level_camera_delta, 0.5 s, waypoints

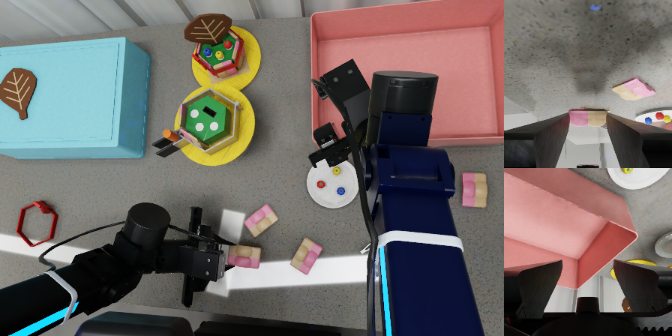R 42 567 151, -16 86 48, -90 6 -42, 59. L -187 673 -71, 70 71 -5, 11 -5 99, 38. Camera 726, -20 97 14, 98 21 0

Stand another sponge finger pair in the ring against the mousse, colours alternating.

R628543421488530500501 L500400602543518545462
